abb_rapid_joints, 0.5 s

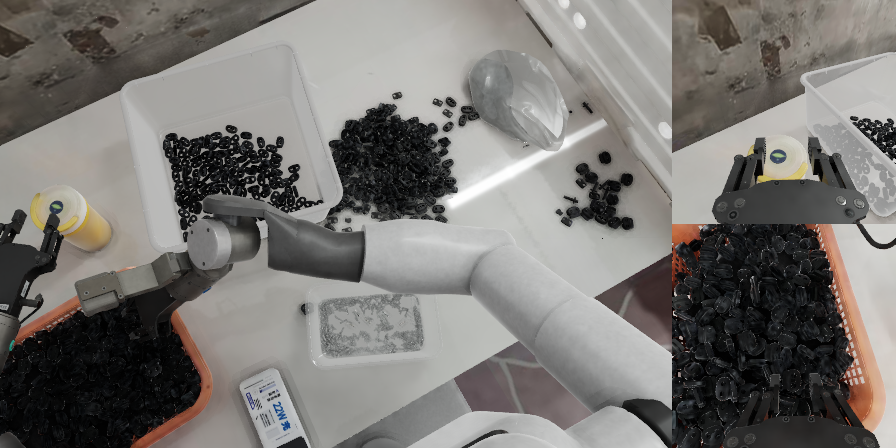R joints 49 -2 -64 -70 14 45 39, 407 231 119, 6 71 -71, 100 -8 0, 28. L joints -12 29 -8 -83 -19 16 -48, 578 272 211, 79 -59 -19, -60 -80 0, 40. Camera 163 24 1016, 25 -14 -96, -49 -87 0
T_ROB_R: MoveAbsJ [48.9,-2.4,-63.8,-70.4,14.1,45.1,39.3], vmax, fine, tool0;
T_ROB_R: g_MoveTo 28.3;
T_ROB_L: MoveAbsJ [-11.7,28.6,-7.9,-82.8,-18.6,16.1,-48.5], vmax, fine, tool0;
T_ROB_L: g_MoveTo 40.4;

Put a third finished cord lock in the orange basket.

T_ROB_R: MoveAbsJ [48.7,5.2,-63.1,-80.2,15.0,48.8,41.5], vmax, fine, tool0;
T_ROB_L: g_MoveTo 39.7;
